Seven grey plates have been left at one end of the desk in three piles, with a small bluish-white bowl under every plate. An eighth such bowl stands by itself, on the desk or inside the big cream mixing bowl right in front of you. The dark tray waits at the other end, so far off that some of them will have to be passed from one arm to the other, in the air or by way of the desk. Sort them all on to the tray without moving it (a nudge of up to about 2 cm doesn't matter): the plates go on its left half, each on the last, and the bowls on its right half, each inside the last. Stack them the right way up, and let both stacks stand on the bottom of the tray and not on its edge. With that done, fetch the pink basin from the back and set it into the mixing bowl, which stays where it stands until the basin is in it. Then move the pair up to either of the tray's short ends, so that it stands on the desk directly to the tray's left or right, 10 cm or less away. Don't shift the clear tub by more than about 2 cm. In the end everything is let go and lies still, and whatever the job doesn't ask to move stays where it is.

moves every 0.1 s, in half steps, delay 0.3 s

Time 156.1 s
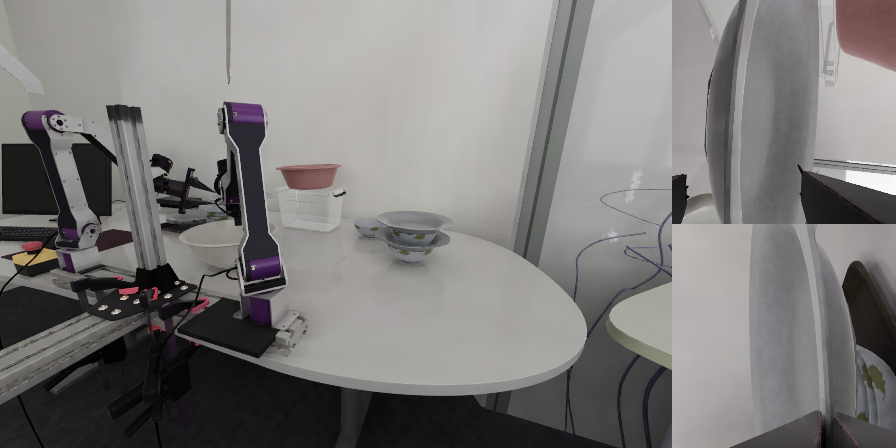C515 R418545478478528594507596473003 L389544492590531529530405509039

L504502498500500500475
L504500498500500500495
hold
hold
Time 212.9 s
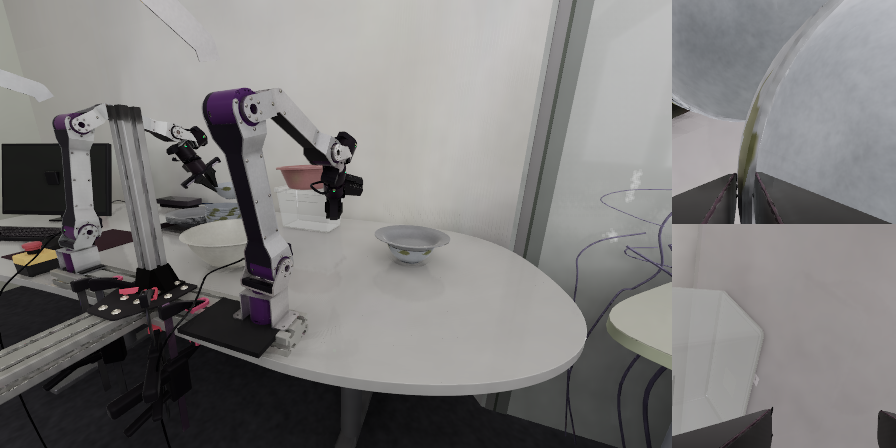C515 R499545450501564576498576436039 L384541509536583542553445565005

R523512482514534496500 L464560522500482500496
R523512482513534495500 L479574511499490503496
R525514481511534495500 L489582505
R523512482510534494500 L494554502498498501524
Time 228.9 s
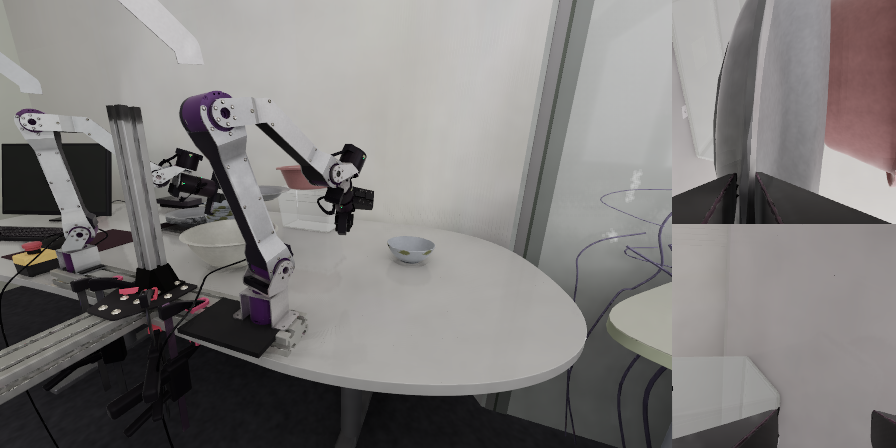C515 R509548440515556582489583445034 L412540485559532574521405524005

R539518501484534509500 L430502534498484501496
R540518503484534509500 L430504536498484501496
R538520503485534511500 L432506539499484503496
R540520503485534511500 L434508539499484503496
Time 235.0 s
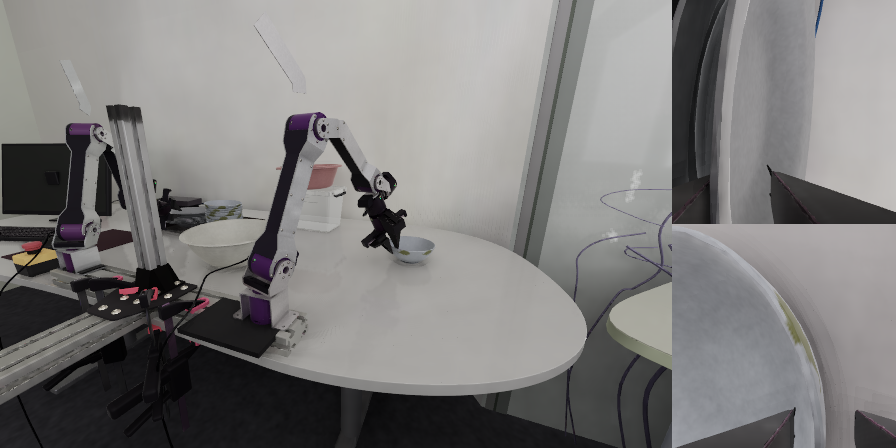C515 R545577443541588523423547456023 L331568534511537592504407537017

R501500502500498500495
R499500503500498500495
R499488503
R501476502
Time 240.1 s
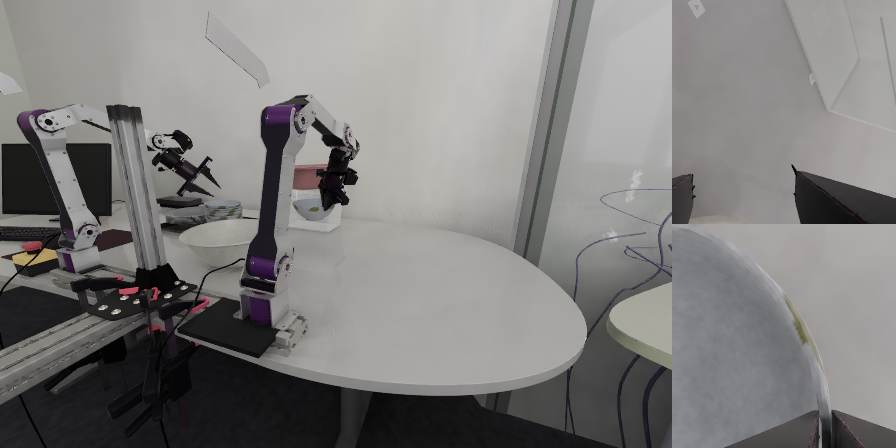C515 R490548462474588539552547429005 L393539493565568533561427531035

R443486513495460504495 L570474471496530510500
R443486513495460504495 L570476471497530512500
R443488513496460506495 L572478470498530512500
R443488513496460506495 L573480472498530512500
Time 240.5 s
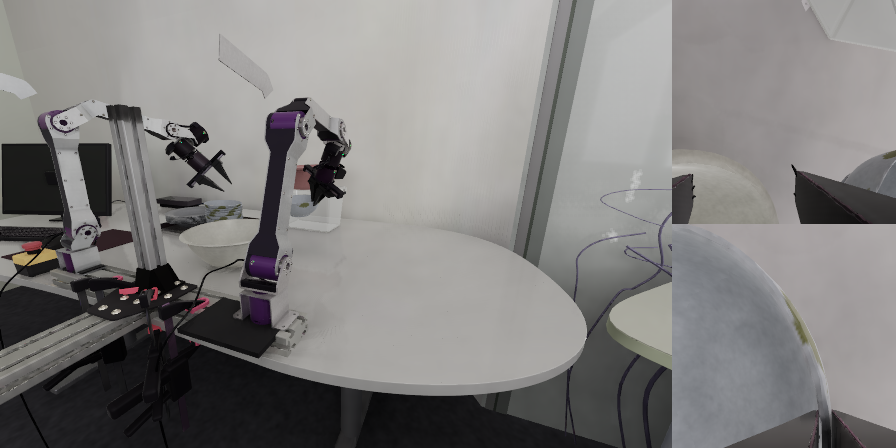C515 R481545464465589530570546446005 L405534487565573518571432520035

R462496507495476504495 L545490483499518507500
R480502504495492504495 L540492487500514506500
R490506496495498504495 L538494482499516509500
R492504492495498504495 L546490481500518506500
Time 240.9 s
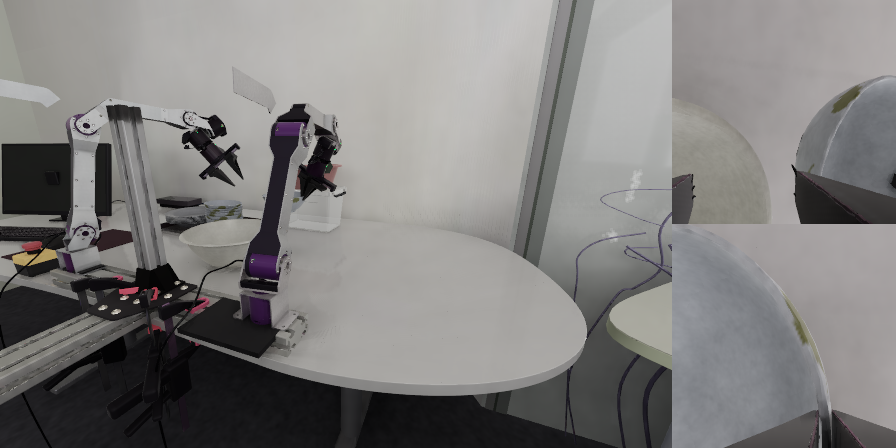C515 R471541467458589520582546466005 L417529482563578505578437506035

R494504492495498504495 L530496489500512504500
R494504492 L525502492500508504500
R494504496 L522502491500508504500
R497502497 L523504488500508504500
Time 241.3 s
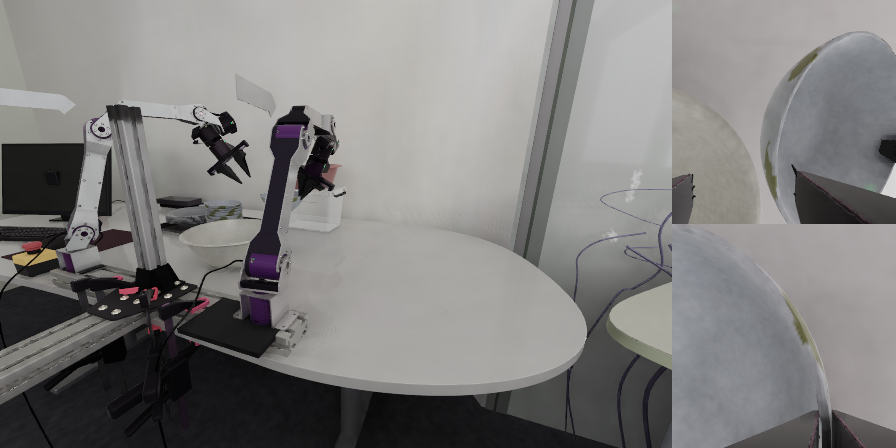C515 R470541468458589518582546467005 L424527479560580498580440498035

R498502496 L520504491500506504500
L518504492500506504500
L517504493502506504500
L516504491502506504500
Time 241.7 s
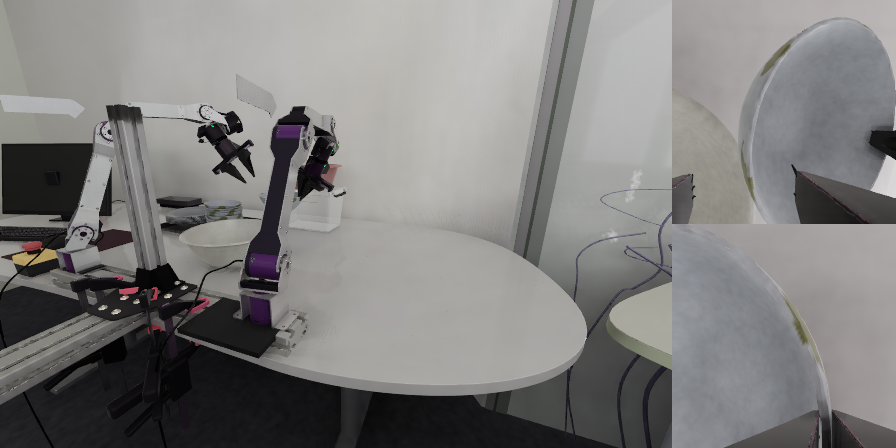C515 R470541467456588517582547467005 L428527477558581495581441495035

L514504492500506504500
L510504494
L506504498
L501504497
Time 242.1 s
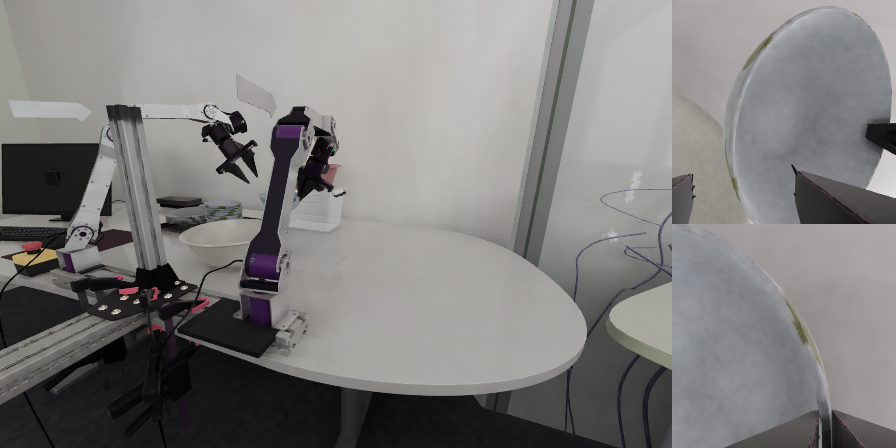C515 R470542467456588517582547467005 L430527476557582493581443491035

hold
hold
hold
hold
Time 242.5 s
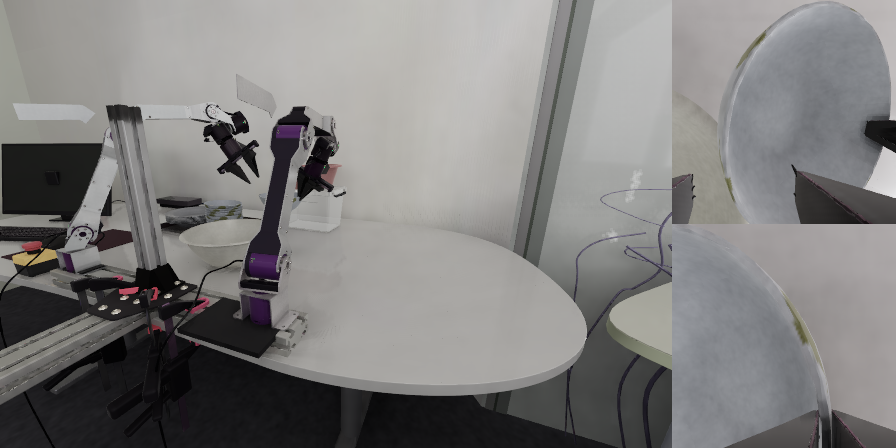C515 R470542467456588517582547467005 L431527476556582493582443491035

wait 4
L509520496501500508500
L517540495503500516500
L524552490501502513500
L523548493499500507500
L516536497
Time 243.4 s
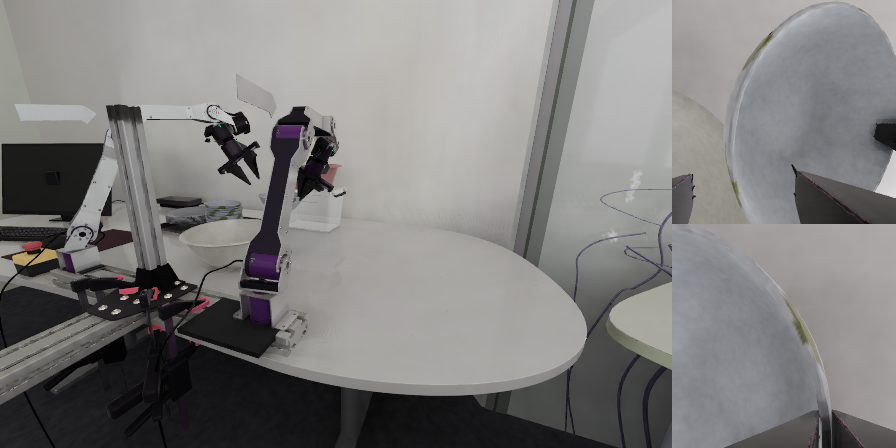C515 R470542467456588517582547467005 L432529476553585494584447489035

L510520498
L508518499
L511518500
L511518500
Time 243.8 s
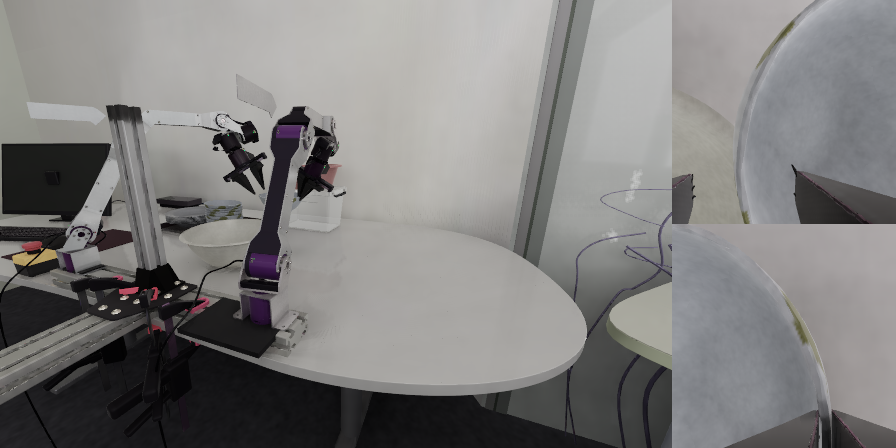C515 R470542467456588517582547467005 L435536474549587494586451489035

L509516501
L509516501
L509516501
L508516499
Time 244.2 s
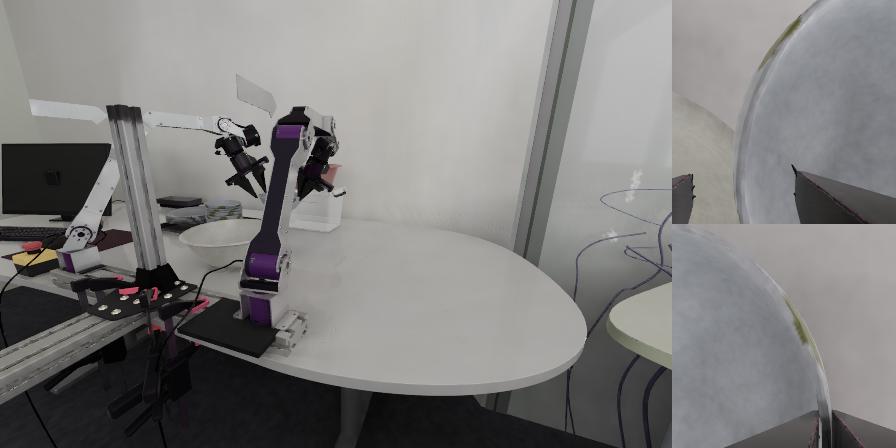C515 R470542467456588517582547467005 L437539474549587494586451489035

L504510500500498500465
L503506501500498500465
L503502501500500500479
hold
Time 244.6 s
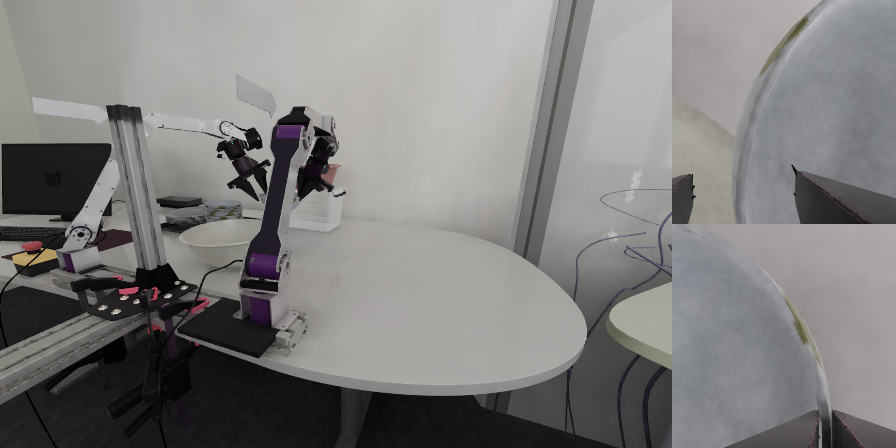C515 R470542467456588517582547467005 L438542474549587494586451489028

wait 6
R500500500500500500525
R498500501500500500525
R501502502499500498518
R503506501 L501488502
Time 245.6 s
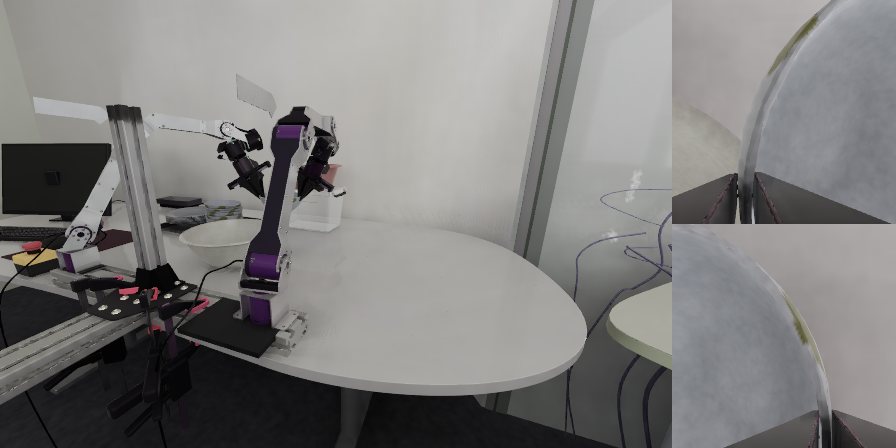C515 R470542467456588517582547467008 L438543474548588494587452489005

R502508499 L501486502
R499506498 L501488502
R500506500 L501490502
R500504500 L501496502
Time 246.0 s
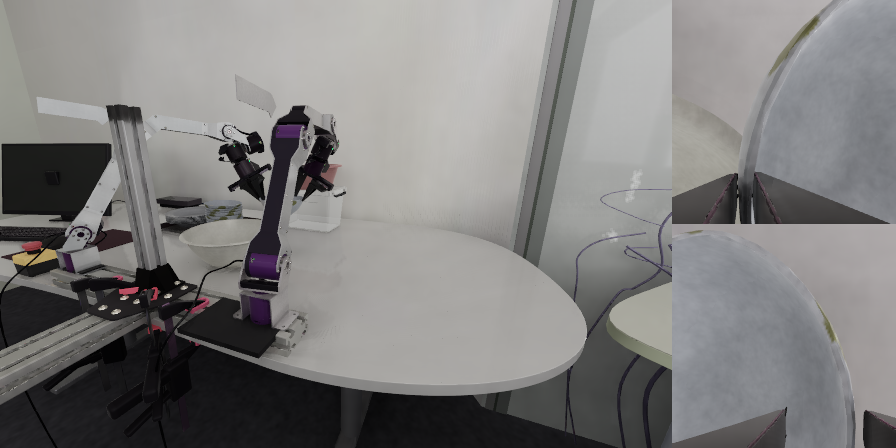C515 R469540467456588518582548467029 L438545474546588493588453489005

R502504499
R513476495
R526448489
R529436501506512504500 L475500517499486498496
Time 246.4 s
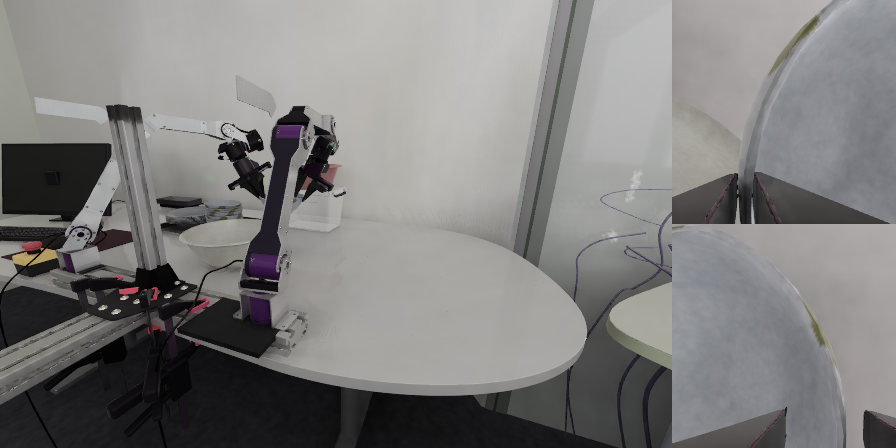C515 R469541467456588517582548467029 L438543474547588493587452489005

R527438513509524507500 L450498532499472498496
R510452520509532511525 L429494543499466498496
R500462526510536513525 L426492546502464499496
R493468529514536513514 L428490545502464499496
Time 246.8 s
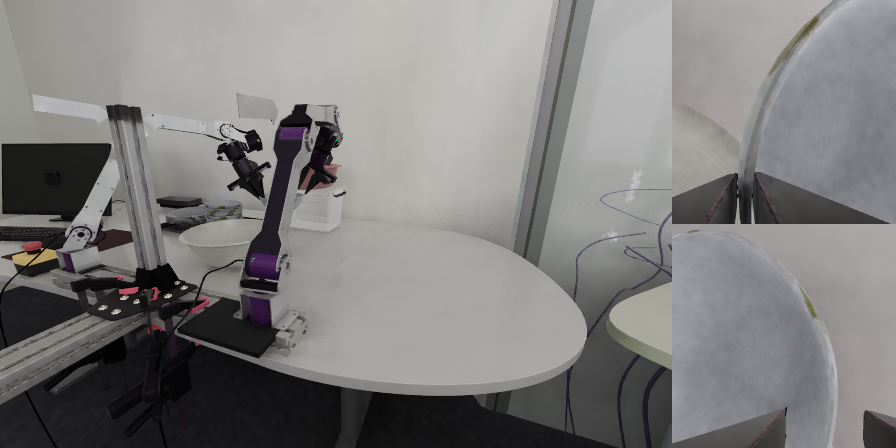C515 R473533466455588518580548463029 L437543475549587495587451494005

R490470528514534513500 L429490543502466499496
R489472524514534512500 L430492545501466497496
R485474526515534509500 L428492545501466497496
R483476527516532508500 L428492545502466499496
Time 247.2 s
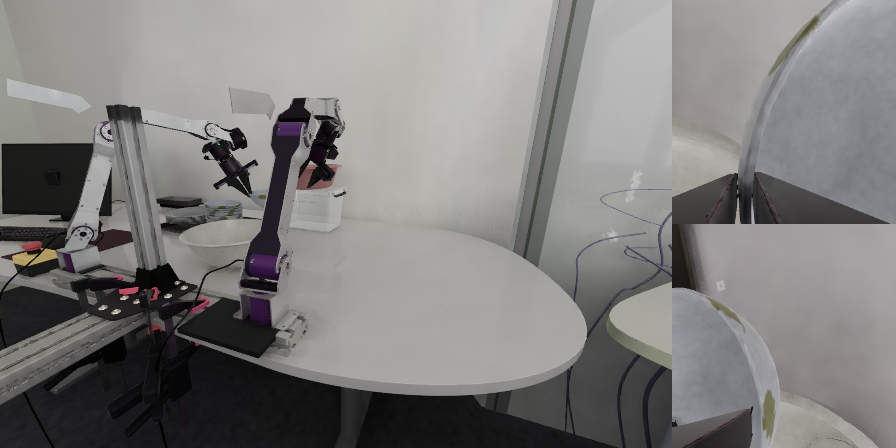C515 R473528471455583532565556449053 L425542483550587506586450512005

R483476527516532508500 L428494545504464498496
R484476529516534506500 L430494545504464498496
R485478530516534506500 L427494544502466499496
R484478533518534506500 L429494543502466499496
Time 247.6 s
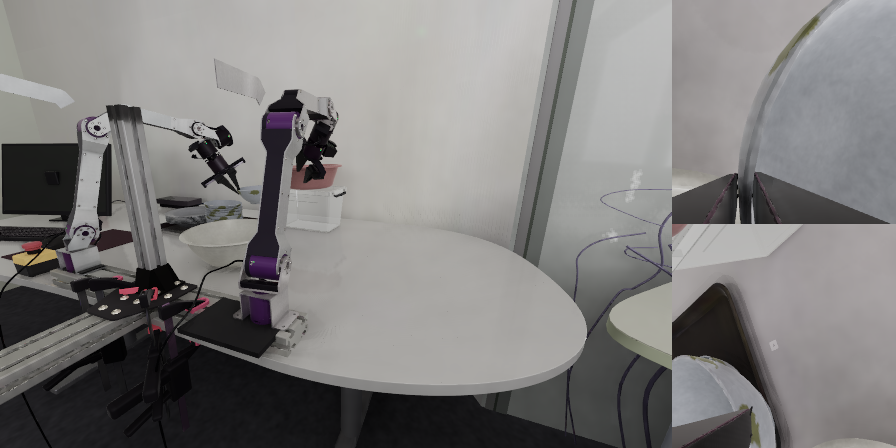C515 R471523478460575552543566438054 L411540492549585518579448533005

R484478533517534504500 L428494545504464498496
R481478536517532504500 L428496545504464498496
R480476541519532503500 L428498545502464499496
R483478546516534502500 L428502545503464501496
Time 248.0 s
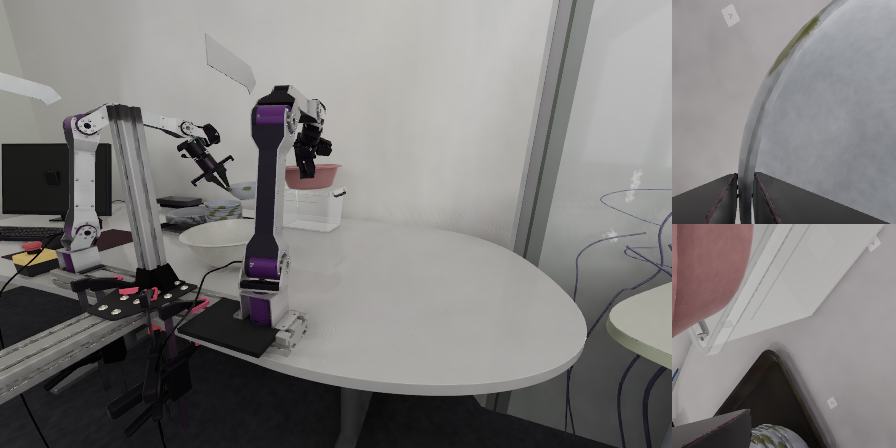C515 R469520485473568568523573436054 L399539500545584530568446549005

R482478551515534500500 L428506545504464500496
R484478565515530500500 L432514544504466500496
R485484573513528501500 L431522542503466501496
R491492551509516501500 L454516526501478502496
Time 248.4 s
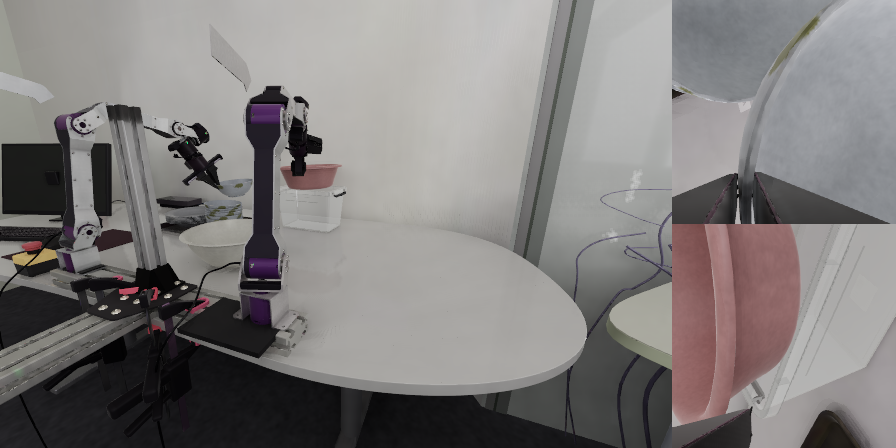C515 R467517492489561578507579439054 L388538507538584539556445562005

R493502546504506500500 L468530516501486502496
R503502549502508499500 L478540514500490500496
R503502549502508499500 L475548513498488501496
R498506531 L482532508499492503496
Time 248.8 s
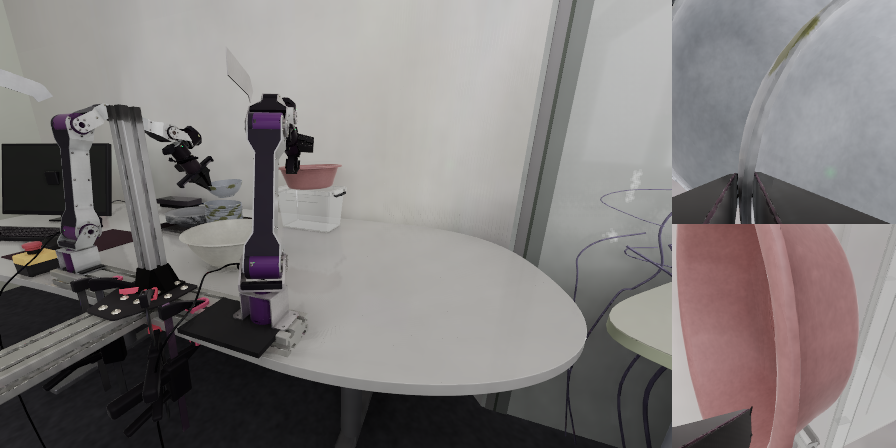C515 R465514504505554584496584446054 L376541515530582549542443570005

R499504513 L489528505
L494526502
R500496500 L494528502
R502496499 L494528500
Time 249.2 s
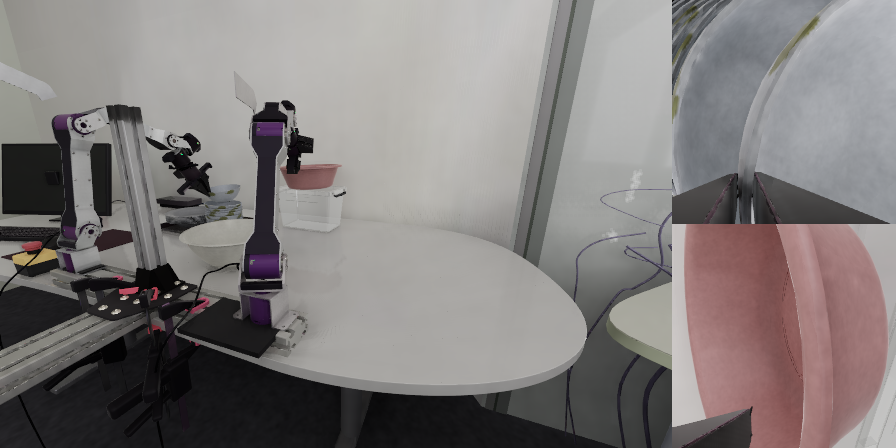C515 R465514511509554584495584446054 L374547516528582550539443572005

L494524502
L494522502
L494522502
L494522502
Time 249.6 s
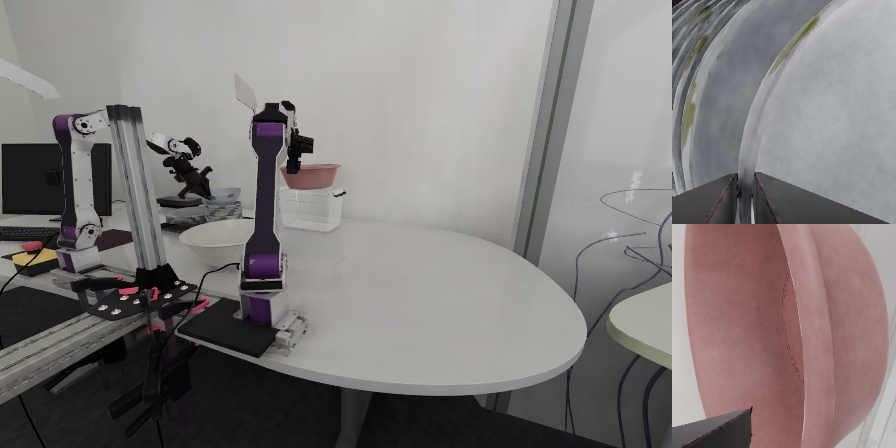C515 R465514511509554584495584447054 L374551516528582550539443572005

L494518502
L494512502499498503524
L494506502499498503524
L494506500499498503517
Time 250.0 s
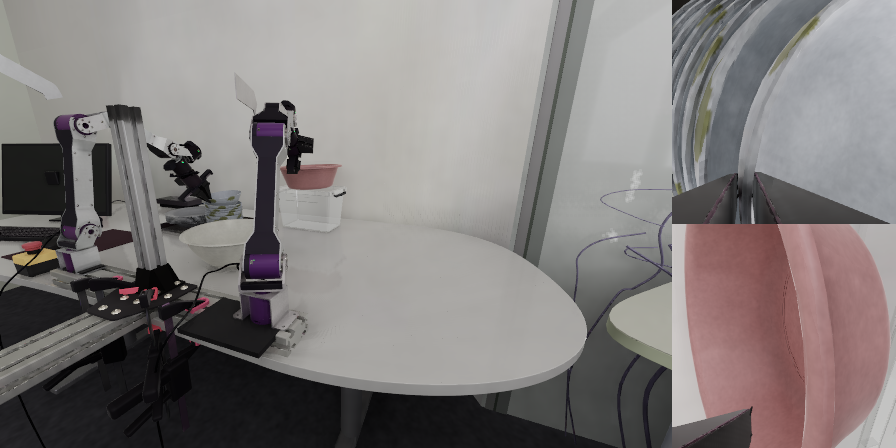C515 R465514511509554584495584447054 L374553516528582550539443572005

L491514495
L491516495495498504500
L492514497
L492512497
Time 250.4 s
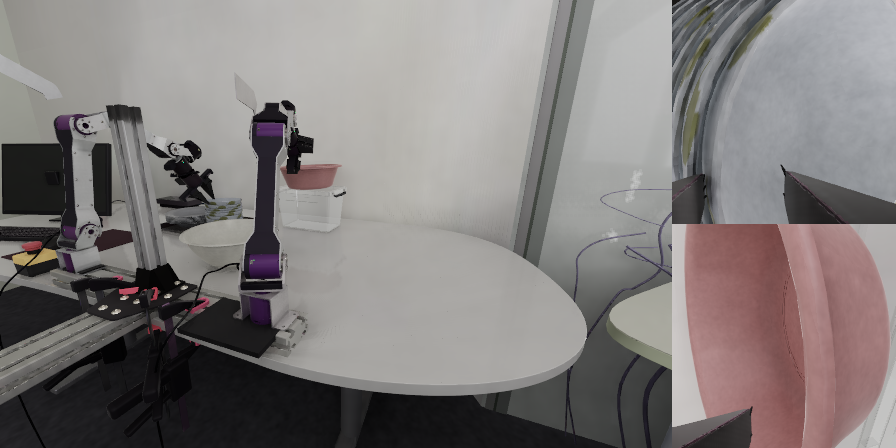C515 R465514511509554584495584447054 L374552517529581551538441571027

L495508498
L495508498
L497508497
L497508497
L497508497
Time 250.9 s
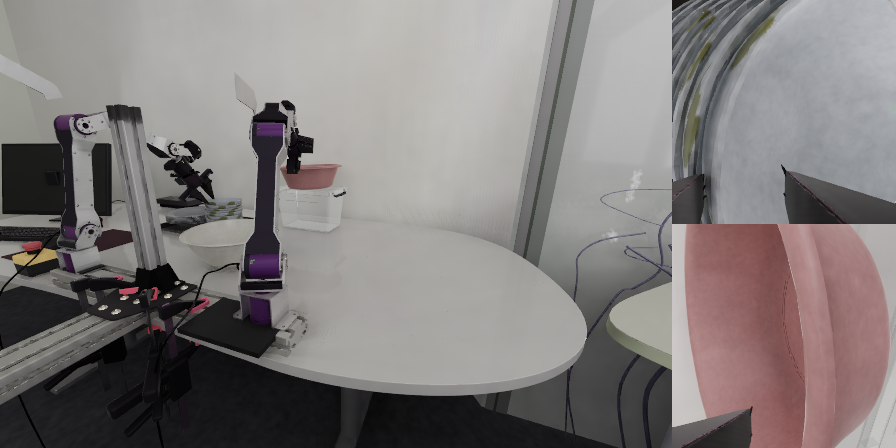C515 R465514511509554584495584447054 L374552517528581552539441571027

L497506497
L497506497
L497506499
L497506499
L499504498
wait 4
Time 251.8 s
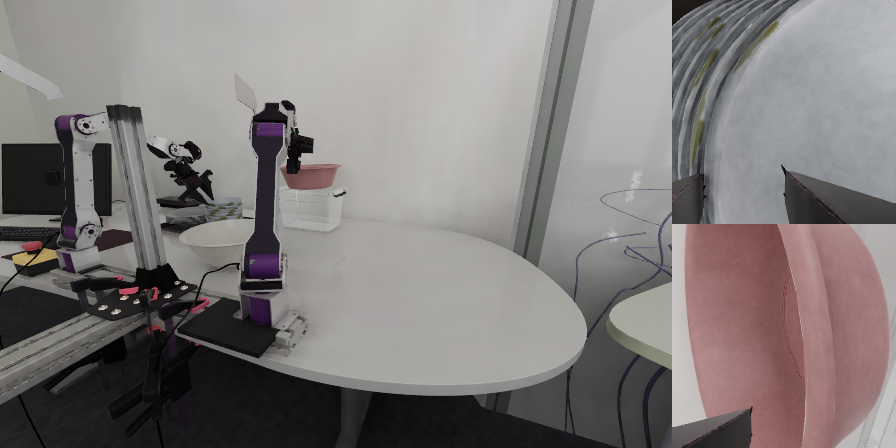C515 R465514511509554584495584447054 L373553517527582551539442572027

L505496502
L505496502
R504514524 L498470490
R509528546 L491446480
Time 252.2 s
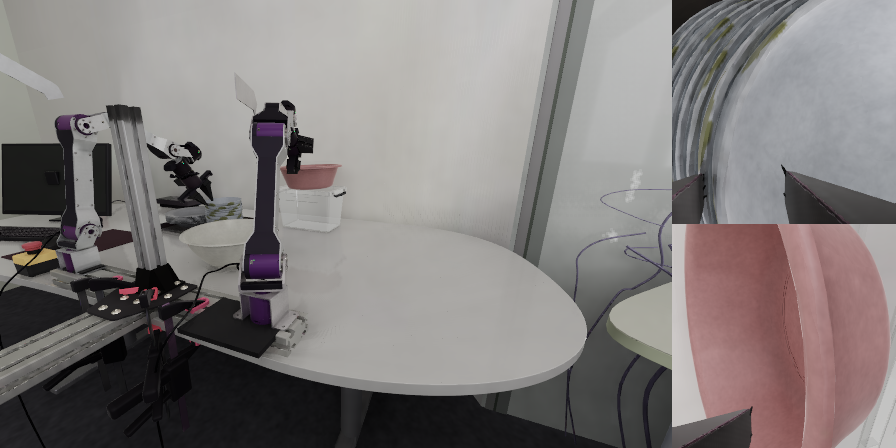C515 R465514511509554584495584447054 L373554517526582550539443573027

R512540554 L489420479
R512544549 L492404486509500496500
R508534540 L494402492509500496500
R506524534 L496404491507500497500
R506518524500498500481 L498404494507500497500
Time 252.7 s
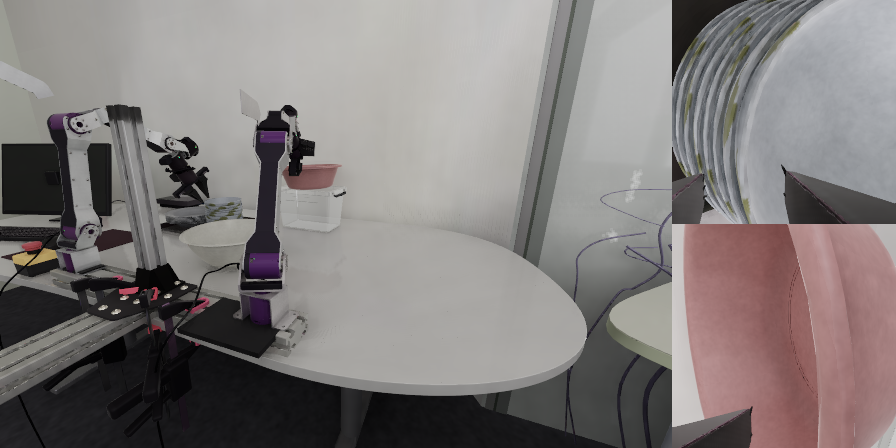C515 R466517518509553584494585447054 L371548512525584547539446575027

R505516517500498500481 L497404497507500497500
R505510511500500500460 L498404501507500497500
R502504506500500500463 L501410502507500497500
R503502503499500498477 L502434504507502497500
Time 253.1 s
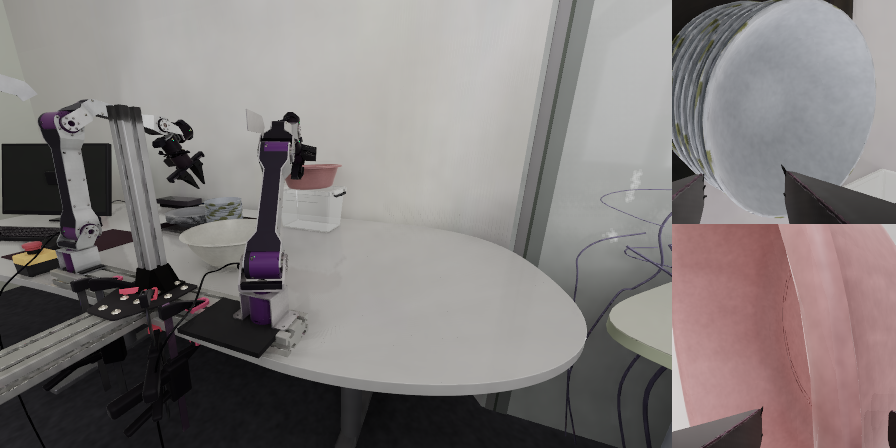C515 R467521523509553584494585447046 L369536510525584548539446575027

R502484504502500499484 L502464504506502498500
R501468502502500499485 L501484502
R502464495504500498485 L501490502
R501460491506500500490 L503488501
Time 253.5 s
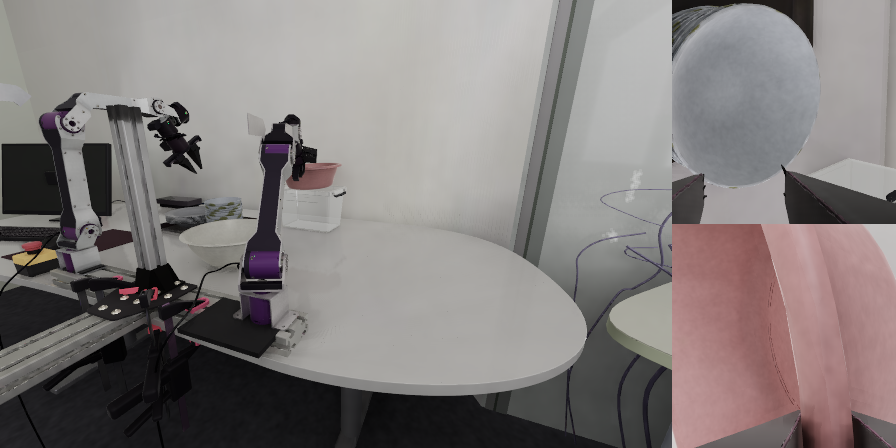C515 R467523524509555583494584445016 L369521510526583550538444573027

R499456487506498500490 L503486501
R499454487509498501490 L502486499
R501454491511500500490 L502490499
R501450491511500500490 L500494500
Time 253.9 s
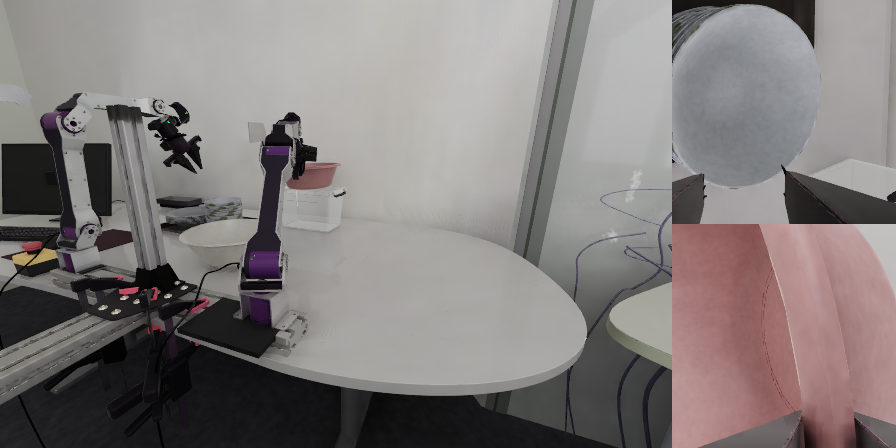C515 R467522522509558581494582443015 L369521510526583550538444574027

R501448493513500499490 L500494500
R501448491513500499490 L500496500
R498454496511500500490
R499456503513498499490
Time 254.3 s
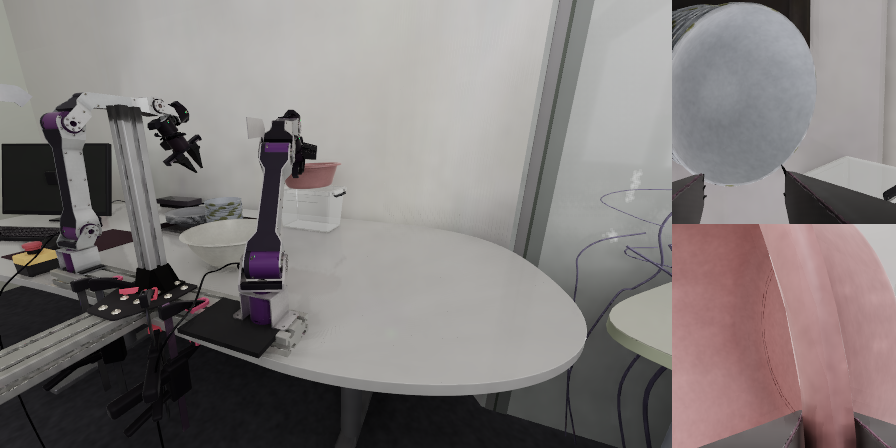C515 R467521520509559581494581442015 L369521510526583550539443573027

R502460504513500499490
R502464504511500500490
R500460504511500500490
R500460504513500499490
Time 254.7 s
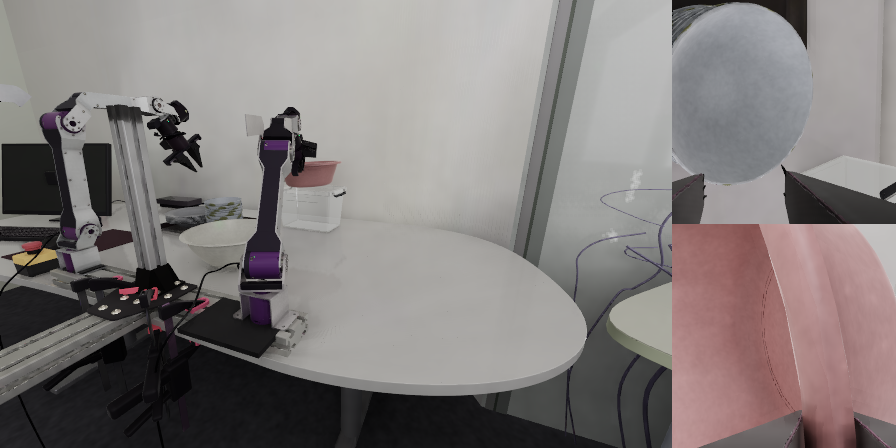C515 R467520519509559580494581442015 L369520510527582550538443573027

R500470504509500501490
R501486502
R500494500
hold
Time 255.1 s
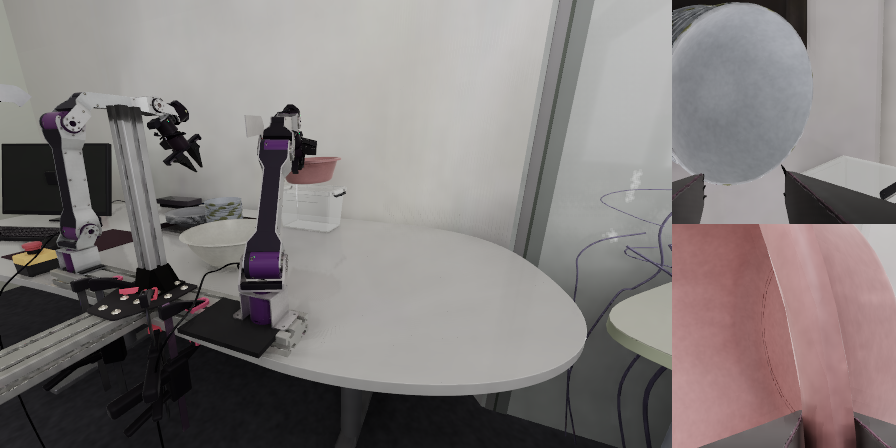C515 R467516519509556583494583445015 L369520510527582550538443573027

hold
hold
hold
R494488476500490500490 L498512475503512497500
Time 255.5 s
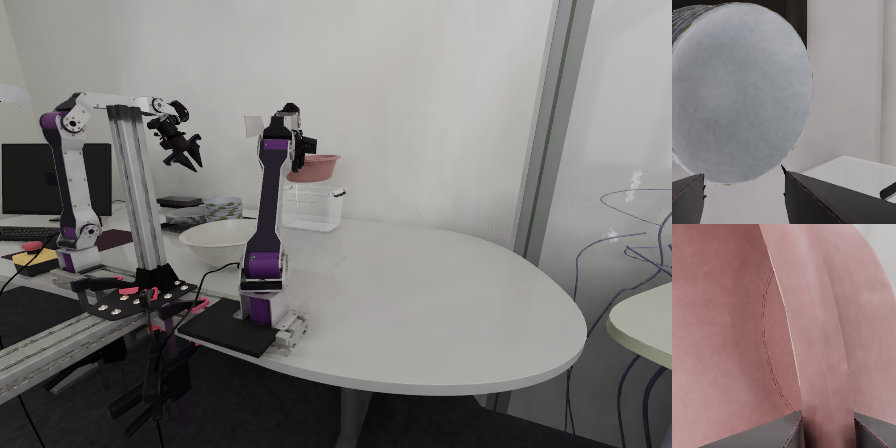C515 R467515519509555583494584445015 L369520510527582550538443573027

R486478452500480500490 L498524449505526496500
R485476433501474502490 L492530434506528498500
R489476427503474501490 L491528432506528498500
R492488423500476500490 L491530432505530496540
R489498422498476501490 L490534435506530493540
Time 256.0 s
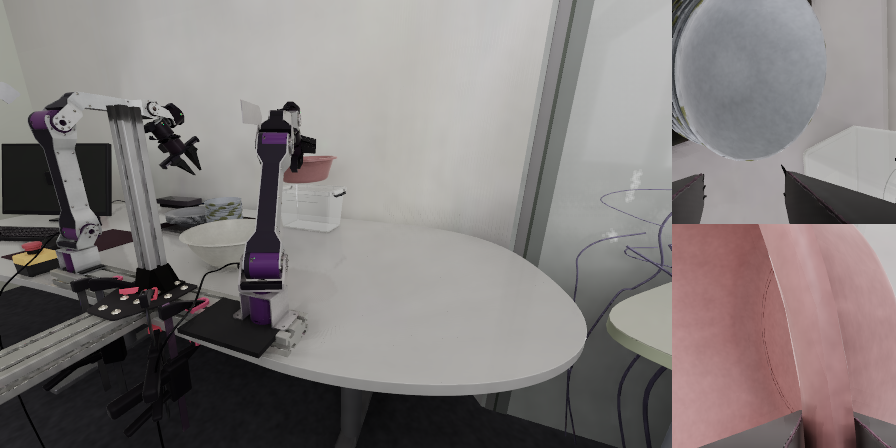C515 R464514514500556583499583444015 L370523504534581548546441566027

R485504424498474501490 L488536436504526494526
R486506426498474501490 L488536436505526496508
R489510427498474501490 L491536437505528496500
R487514427500474500490 L491536437504528494500
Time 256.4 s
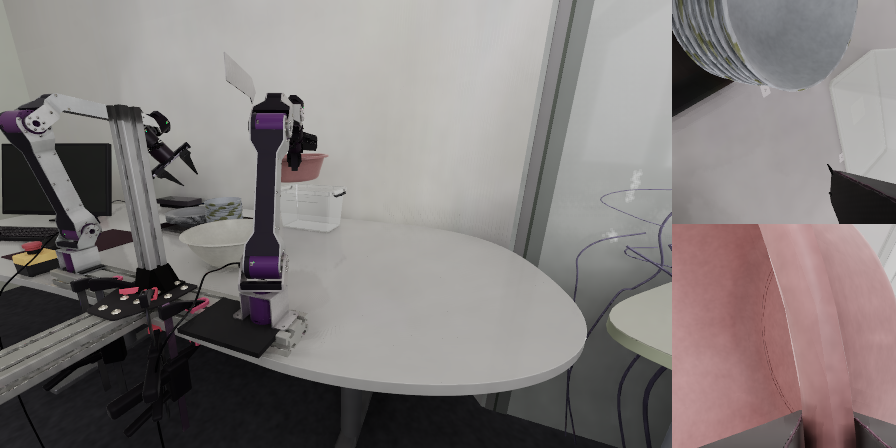C515 R462513502487556582508583445015 L369528493546578543556437554060

R488520429498476501490 L489538437502526495500
R486526430498476501490 L489538437502526495500
R487528432498476501490 L492540434500528496500
R487530432496476502490 L492540434498528496500
